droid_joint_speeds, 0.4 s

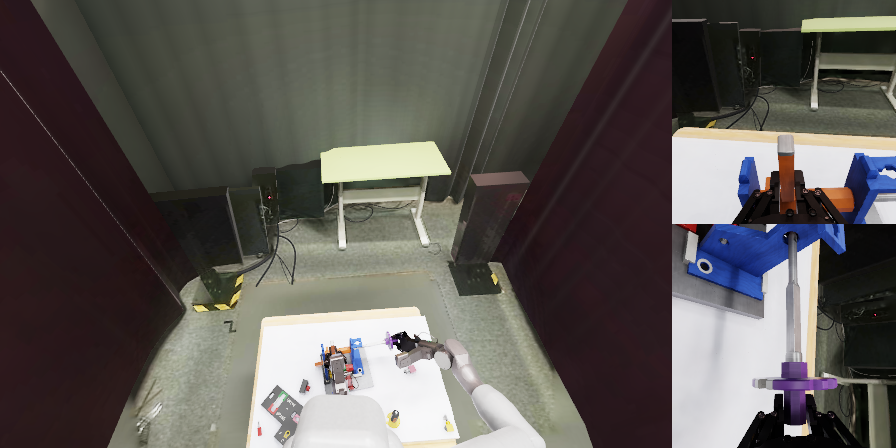R joints 22 55 -48 -74 -18 -26 20, 486 -250 118, 53 58 -62, 71 9 69, 20. L joints -3 2 57 -83 -17 1 63, 443 15 169, 96 12 -26, 13 -99 0, 14. Camera -55 -9 1386, 71 -2 -71, -6 -100 -3

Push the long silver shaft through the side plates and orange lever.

[-0.01, -0.02, -0.01, -0.05, -0.01, 0.06, 0.00, 1.00, 0.00, 0.00, 0.00, 0.00, 0.00, 0.00, 0.00, 1.00]
